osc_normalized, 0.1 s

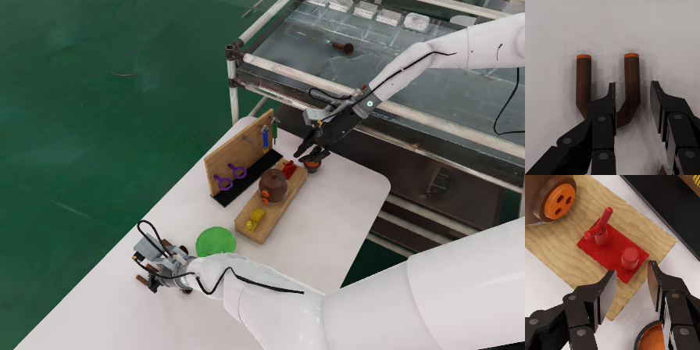R 510 -116 104, 40 49 -77, 76 -65 -1, 24. L 596 398 24, 64 10 -77, 15 -99 -1, 24. Camera 135 486 928, 40 -46 -79, -75 -66 0

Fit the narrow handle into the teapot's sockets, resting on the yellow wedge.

[0.000, 0.000, 0.000, 0.000, 0.000, 0.000, 0.46, 0.010, 0.002, -0.011, 0.000, 0.000, 0.000, 0.47]
